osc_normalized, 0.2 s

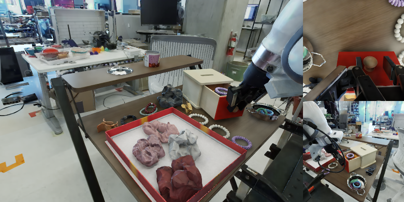R 503 -107 64, 32 -11 -94, 33 94 0, 40. Camera 278 428 336, 69 -55 -46, -61 -79 4

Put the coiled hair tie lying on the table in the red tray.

[-0.059, 0.032, 0.114, 0.009, 0.025, 0.014, 0.10]
